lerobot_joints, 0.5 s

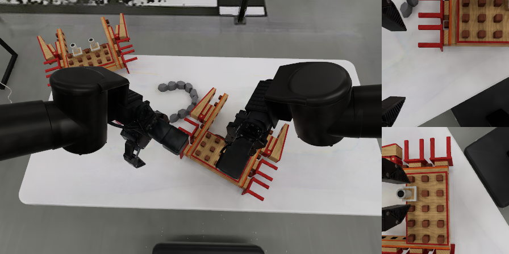R joints -106 -25 121 -106 -11 15 61, 407 -44 142, 1 -1 -100, 48 88 -1, 37. L joints 71 129 52 -112 18 22 -56, 405 195 119, -5 -9 -99, -87 50 0, 103. Camera 213 86 740, 39 1 -92, 2 -100 0
{"right_j1.pos": -106.2, "right_j2.pos": -24.5, "right_j3.pos": 121.1, "right_j4.pos": -105.8, "right_j5.pos": -10.5, "right_j6.pos": 14.7, "right_j7.pos": 61.0, "right_grip.pos": 36, "left_j1.pos": 71.3, "left_j2.pos": 129.2, "left_j3.pos": 51.8, "left_j4.pos": -112.4, "left_j5.pos": 18.2, "left_j6.pos": 22.3, "left_j7.pos": -56.2, "left_grip.pos": 100}

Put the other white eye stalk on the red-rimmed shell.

{"right_j1.pos": -106.2, "right_j2.pos": -24.5, "right_j3.pos": 121.0, "right_j4.pos": -105.9, "right_j5.pos": -10.4, "right_j6.pos": 14.7, "right_j7.pos": 61.1, "right_grip.pos": 36, "left_j1.pos": 66.2, "left_j2.pos": 123.2, "left_j3.pos": 44.7, "left_j4.pos": -114.9, "left_j5.pos": 0.7, "left_j6.pos": 15.8, "left_j7.pos": -52.9, "left_grip.pos": 85}
